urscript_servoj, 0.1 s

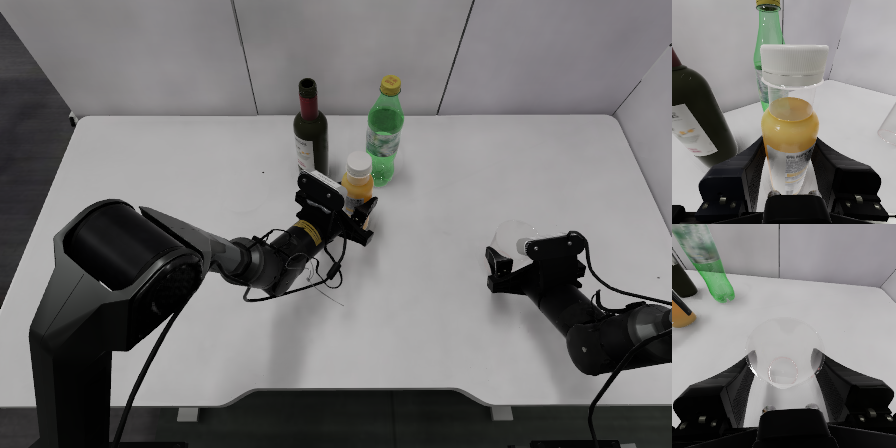R joints 9 104 -13 1 -52 -2, 327 -256 66, 84 14 -52, 17 -98 1, 68. L joints -34 124 -53 2 -52 0, 420 2 89, 76 -58 -29, -61 -80 0, 52. Camera 22 36 683, 50 0 -87, 1 -100 0
servoj([0.1619, 1.8232, -0.2268, 0.0143, -0.9110, -0.0420]) # right
rq_move(79) # right
servoj([-0.5979, 2.1576, -0.9170, 0.0303, -0.8994, -0.0026]) # left
rq_move(120) # left

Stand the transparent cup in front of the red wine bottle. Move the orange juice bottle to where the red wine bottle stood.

servoj([0.1596, 1.8179, -0.2308, 0.0069, -0.9133, -0.0336]) # right
rq_move(97) # right
servoj([-0.5959, 2.1667, -0.9207, 0.0327, -0.9117, -0.0001]) # left
rq_move(223) # left
